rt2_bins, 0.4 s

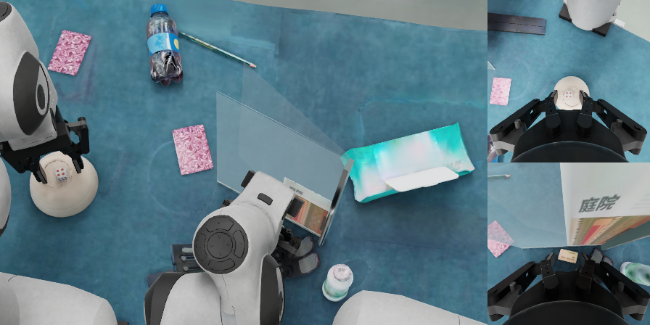R 234 -44 26, 36 -18 -92, -46 -89 -1, 57. L 283 298 80, -27 -12 -95, -40 92 0, 48. Camera -113 -34 1219, 35 3 -93, 8 -100 0

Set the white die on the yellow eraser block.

0 128 128 128 128 128 128 84 128 128 128 128 128 128 112
